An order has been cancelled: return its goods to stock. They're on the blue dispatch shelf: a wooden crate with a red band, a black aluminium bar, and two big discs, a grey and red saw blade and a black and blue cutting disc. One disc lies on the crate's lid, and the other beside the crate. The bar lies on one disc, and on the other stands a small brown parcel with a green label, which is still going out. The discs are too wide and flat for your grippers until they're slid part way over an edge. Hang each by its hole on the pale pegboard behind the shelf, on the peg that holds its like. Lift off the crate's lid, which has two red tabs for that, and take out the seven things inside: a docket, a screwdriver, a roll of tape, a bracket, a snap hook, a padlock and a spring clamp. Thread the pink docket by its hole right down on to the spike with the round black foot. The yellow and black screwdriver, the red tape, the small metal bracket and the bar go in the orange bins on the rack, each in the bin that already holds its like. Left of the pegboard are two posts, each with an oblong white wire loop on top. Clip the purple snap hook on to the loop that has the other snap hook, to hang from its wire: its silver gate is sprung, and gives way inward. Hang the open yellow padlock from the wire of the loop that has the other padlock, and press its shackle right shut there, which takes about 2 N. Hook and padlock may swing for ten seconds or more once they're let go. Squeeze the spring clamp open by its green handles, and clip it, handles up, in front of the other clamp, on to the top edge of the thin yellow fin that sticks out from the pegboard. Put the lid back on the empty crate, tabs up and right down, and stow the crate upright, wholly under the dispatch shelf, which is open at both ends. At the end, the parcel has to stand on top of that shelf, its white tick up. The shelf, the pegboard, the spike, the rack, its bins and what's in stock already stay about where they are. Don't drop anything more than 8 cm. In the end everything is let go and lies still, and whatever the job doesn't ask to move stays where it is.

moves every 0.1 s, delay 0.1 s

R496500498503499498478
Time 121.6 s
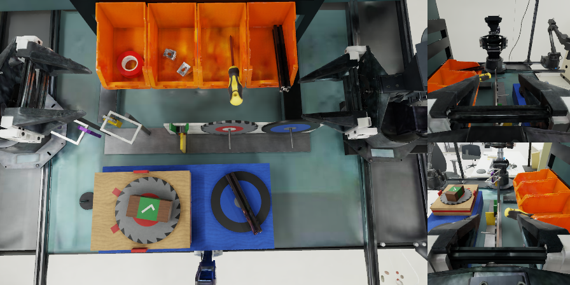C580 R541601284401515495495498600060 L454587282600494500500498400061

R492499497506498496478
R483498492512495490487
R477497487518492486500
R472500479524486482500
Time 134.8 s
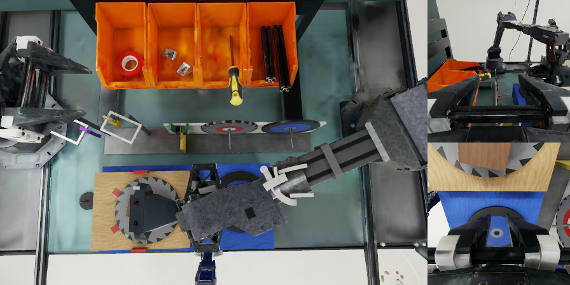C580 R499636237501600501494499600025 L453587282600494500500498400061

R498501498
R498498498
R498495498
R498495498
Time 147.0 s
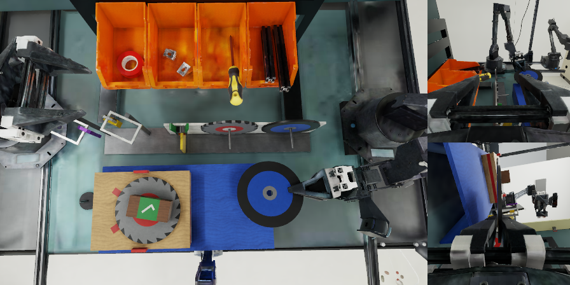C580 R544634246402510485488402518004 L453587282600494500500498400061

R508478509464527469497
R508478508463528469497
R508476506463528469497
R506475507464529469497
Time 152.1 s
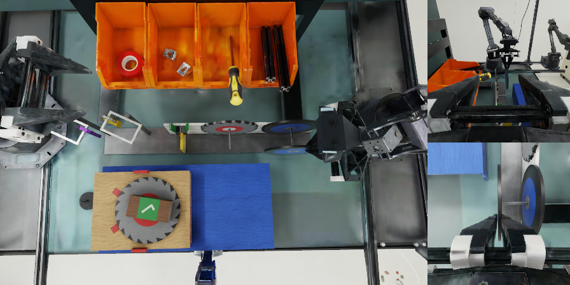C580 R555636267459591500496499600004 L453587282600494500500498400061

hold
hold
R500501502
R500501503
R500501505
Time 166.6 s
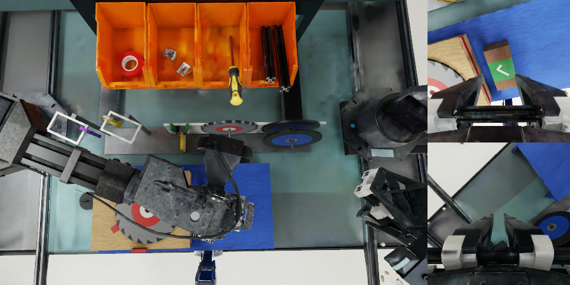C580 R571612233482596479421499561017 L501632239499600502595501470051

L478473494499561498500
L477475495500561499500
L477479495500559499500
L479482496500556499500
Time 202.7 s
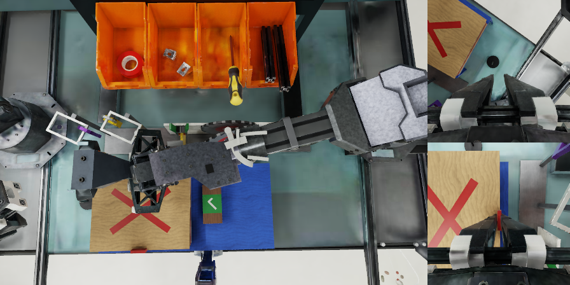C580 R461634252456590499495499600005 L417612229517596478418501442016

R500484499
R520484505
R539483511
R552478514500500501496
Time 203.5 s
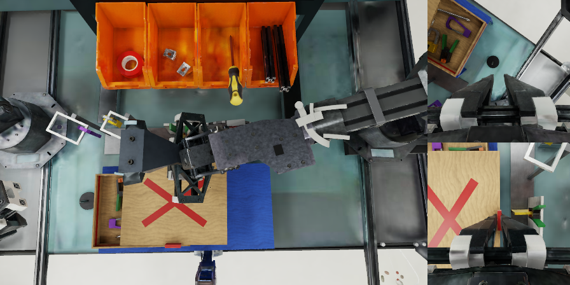C580 R487623258456590501502499600005 L417612229517596478418501442016

R577497502500519500496
R578501501501521500496
R578502501501522499496
R569504497502526498496
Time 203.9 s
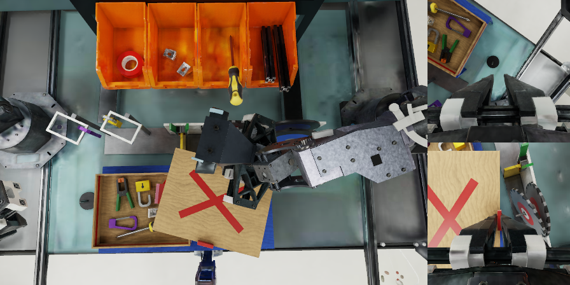C580 R513621258457590511529502596005 L417612229517596478418501442016

R562506493502531498496
R551508485502535497496
R543508479503539497496
R539509477503540497496
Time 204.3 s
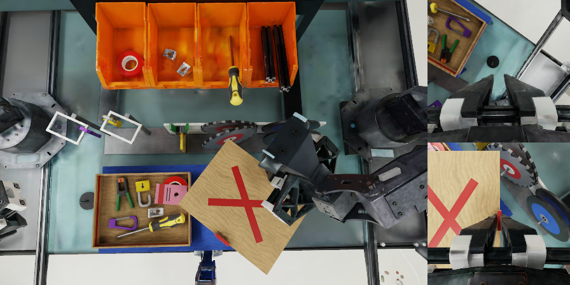C580 R532621253467591527568503573005 L417612229517596478418501442016

R538508475503541497496
R538508476503541497496
R538508476503540496496
R529515480503533496496
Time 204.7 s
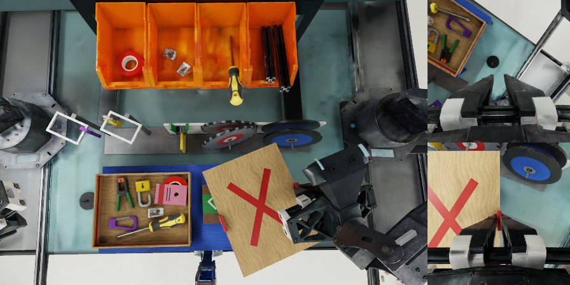C580 R543622245484591537594503534005 L417612229517596478418501442016

R521521483503526496496
R509534490504516497496
R501542494505507497496
R497544497505502497496
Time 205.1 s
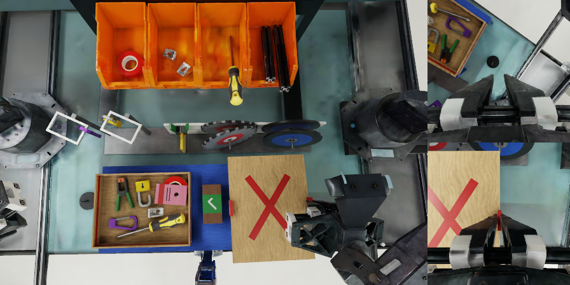C580 R549630239497592540600501506005 L417612229517596478418501442016

R496543500505501497496
R498533503504501498496
R500526506504501498496
R502518507504501498496
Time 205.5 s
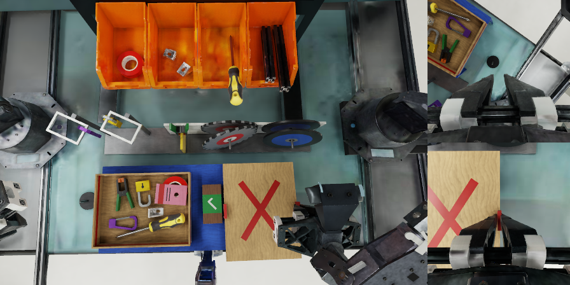C580 R547640236497592540600501506005 L417612229517596478418501442016

R502514508504502498496
R502510508504502498496
R503509509505501498496
R503508509505501498496
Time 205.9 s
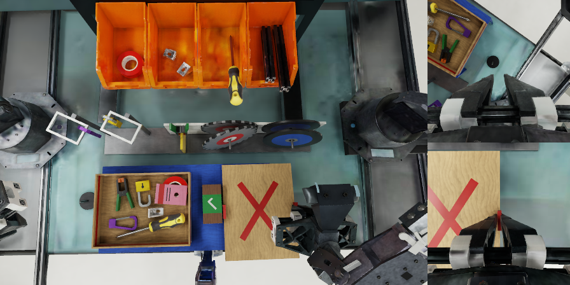C580 R547641236497592540600501506005 L417612229517596478418501442016

R503508509505502498496
R502505507503501499496
R501503505
R500501503
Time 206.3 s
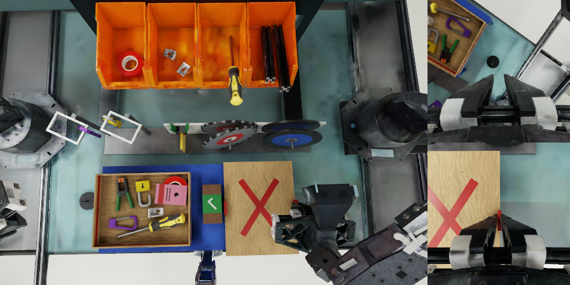C580 R548643238499590543600499505005 L417612229517596478418501442016

hold
hold
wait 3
R500500500500500500516 L499500501500500500536
R500500500500500500516 L499501501500500500536
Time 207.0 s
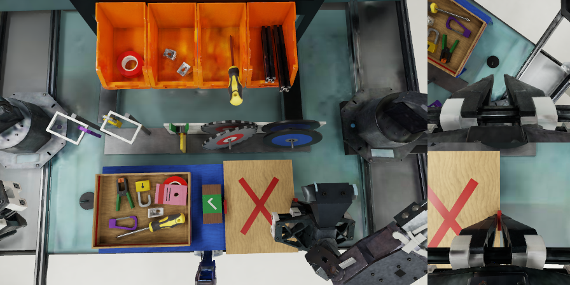C580 R548643238499590543600499505008 L417612229517596478418501442029

R500500499500500499511 L500500501500500500523
L500500501500500500505
hold
hold
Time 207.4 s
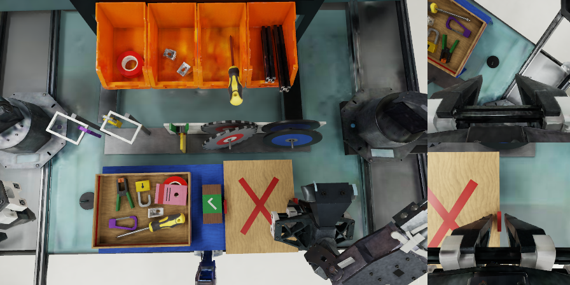C580 R548644239499590544600499505019 L417612229517596478418501442052

hold
R498492496498500501500 L508501500501497502500
R496484495497500502500 L515502501502494503500
R498473497498499502500 L535506506506484508500
R499464498498497501500 L549510511509477512500
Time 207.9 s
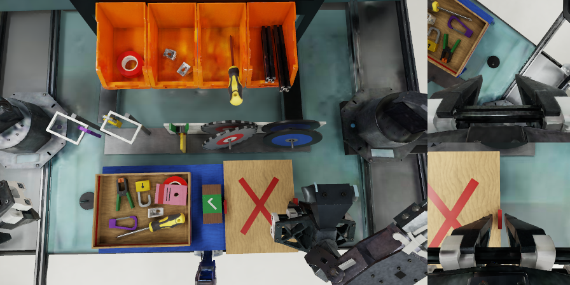C580 R547640238499590543600499505019 L422613230514597482423500437052

R504467499496486496500 L564514516511470516500
R509472500494475492500 L572516519511466518500
R512477498491466490500 L575516520511464520500
R514481498490462490500 L575516520511464521500
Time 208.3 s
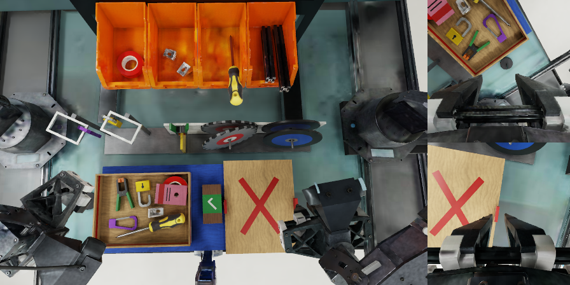C580 R549632237497592538596492526019 L443618234500600496449497414052

R514484497490460491500 L571516519510466520500
R515485496491459492500 L567516518509468519500
R514485496491458494500 L545518513505479513500
R515485496491458495500 L525519509503488507500
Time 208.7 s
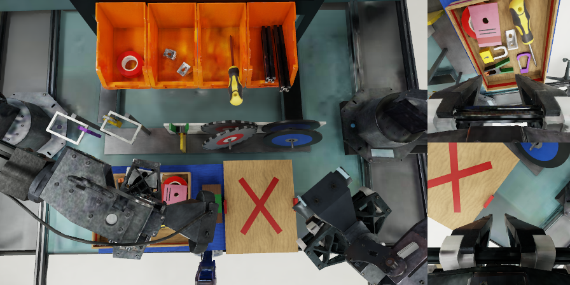C580 R554625236493597523564487575019 L470626241473596503491501400052

R515486495492458497500 L509514504501496503500
R516487495492458498500 L500510502
R516487495492457500500 L499505502
R515487495492457501500 L498502502
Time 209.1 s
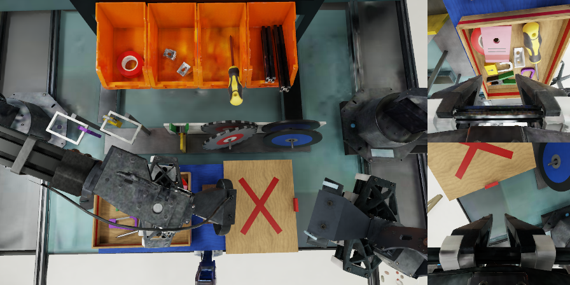C580 R559620235489599509515493599019 L472631242471596503494501400052

R515488496493457503500 L497500503
R515488496494457504500 L497499503
R515489495494457505500 L497498503
R515490495494457506500 L497496502
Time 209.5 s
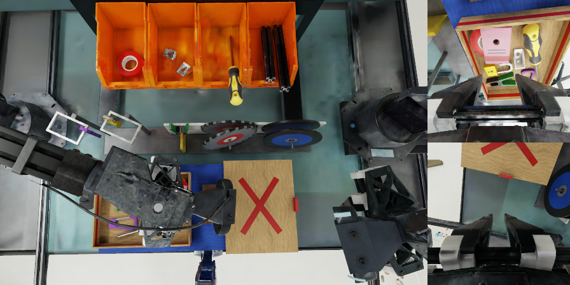C580 R565616234485599496468499595019 L472631242471596503494501400052

R514491495495462507500 L498496502
R512492495496466507500 L499495502
R509496494497475505500 L500494501
R507499495498483503500 L500493501499499498500
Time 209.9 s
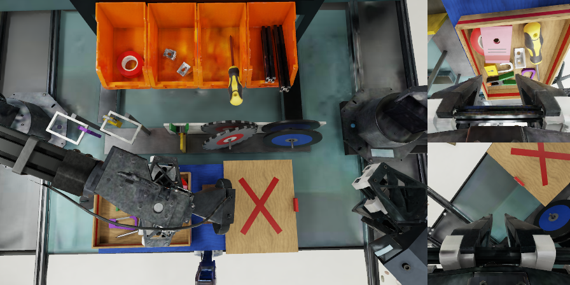C580 R570612235482597482426499568019 L471631242470595503494501400052

R504501495498492501500 L500493501
R503502496498496501500 L500494501
R502502495 L500492501
R502501496 L500493501
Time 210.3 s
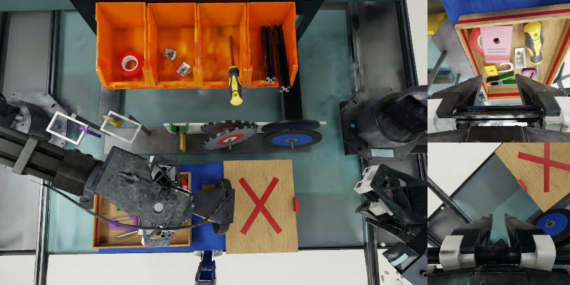C580 R570612234482596480422498563019 L471632242470595503494501400052

R502501495 L500492501
R502502496 L500493501
R502502496 L500497501
R501501498
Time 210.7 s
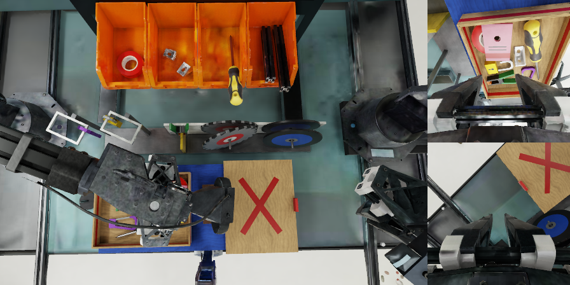C580 R571612234482596479422499562019 L471630242471596502495501400052

hold
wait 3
L502499501499506499500
L504498502499512498500
L508496507498526496500
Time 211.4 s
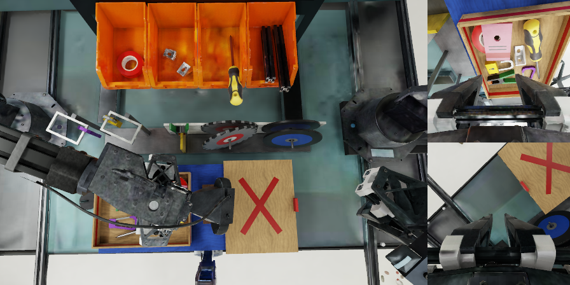C580 R571612234482596479421499562019 L472630243472596503489500401052

L511495509497538493500
L515495511498550493500
L516497511500558493500
L516500510503561497500
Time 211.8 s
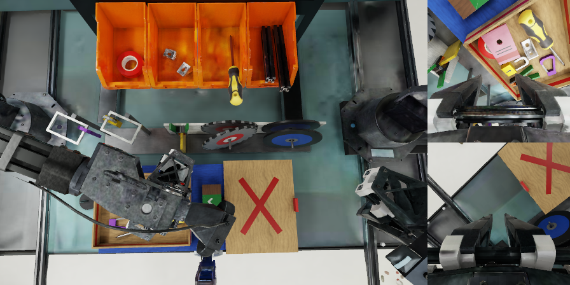C580 R571612234482596479421499562019 L475629248484598513436500423052

L516501511504562498500
L515502511506556501500
L514502510507550501500
L509502506506535501500
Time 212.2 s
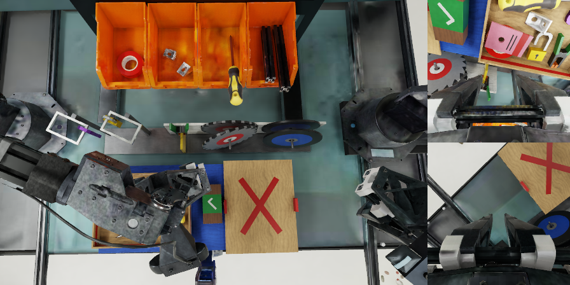C580 R571612234482596479421499562019 L480629253498597526401501485052

L506503502504524501500
L503502499503513501500
L501501498501506500500
L501501497
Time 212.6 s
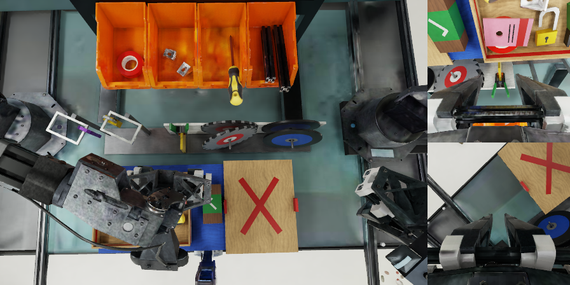C580 R571612234482596479421499562019 L481629255502596529400501504052

L500501497
L500501497
L500501497
L500500498
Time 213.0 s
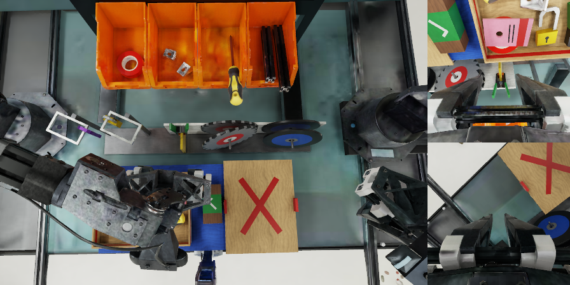C580 R571612234482596479421499562019 L482629255503596529400501505052

hold
hold
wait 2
L500501498499494500500
L500501496498489499500
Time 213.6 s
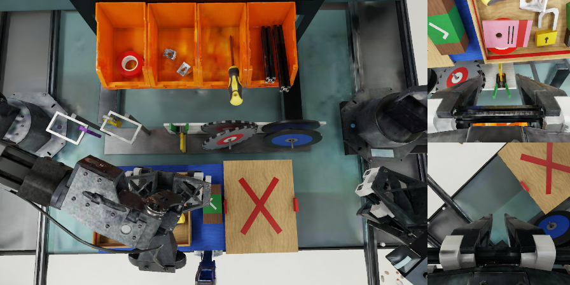C580 R571612234482596479421499562019 L481629254503596529400501504052

L496502492496474499500
L494503489495462498500
L491504489495449499500
L488505487495442500500
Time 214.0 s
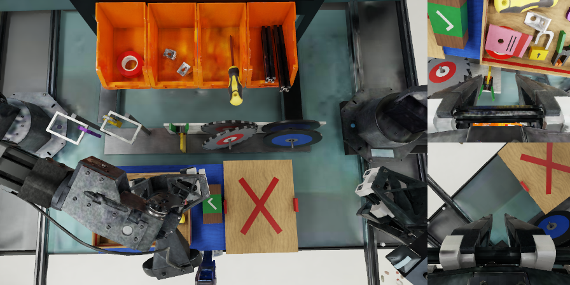C580 R571612234482596479421499562019 L478629250495597523408504462052

L487504488497439502500
L486503488498438505500
L488502489500444506500
L490502490501450507500
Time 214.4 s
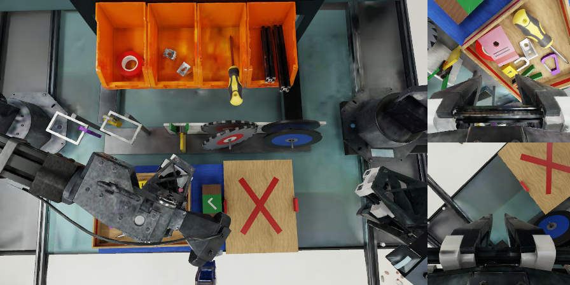C580 R571612234482596479421499562019 L473629245479597510460501409052

L494502493501464506500
L496503496501476505500
L499503498501488503500
L501504500500495502500
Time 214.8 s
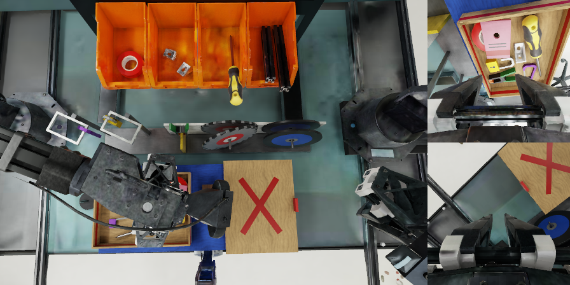C580 R571612234482596479421499562019 L471629242473596503492500400052

L502504501
L502504502
L502504502
L502504502
L503503502
